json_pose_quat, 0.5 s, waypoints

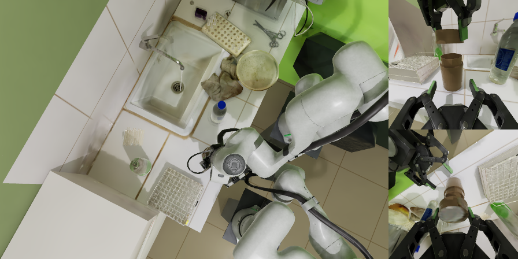R 274 54 171, 20 -12 -97, 46 89 -1, 77. L 219 41 65, 97 22 -6, 22 -98 0, 91. Camera 283 209 1526, 8 -15 -99, -90 -45 0
{"right": {"position": [0.274, 0.054, 0.171], "rotation": [0.113, 0.232, 0.966, -0.034], "gripper": 0.077}, "left": {"position": [0.219, 0.041, 0.065], "rotation": [0.077, -0.722, -0.080, -0.683], "gripper": 0.091}}

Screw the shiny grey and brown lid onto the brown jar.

{"right": {"position": [0.278, 0.055, 0.170], "rotation": [0.122, 0.233, 0.964, -0.030], "gripper": 0.036}, "left": {"rotation": [0.077, -0.722, -0.081, -0.683]}}
